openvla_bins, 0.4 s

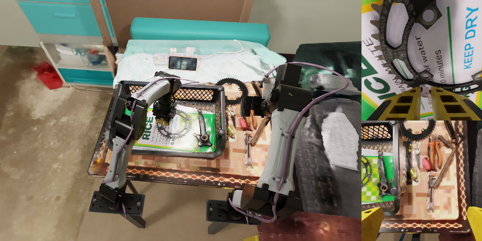R 273 -35 751, 5 5 100, 100 6 -5, 94. L -78 11 1023, -9 69 72, 94 29 -17, 11. Camera 922, 1 -53 -85

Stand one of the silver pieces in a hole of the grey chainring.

128 128 128 128 128 128 255 128 131 132 128 128 128 18
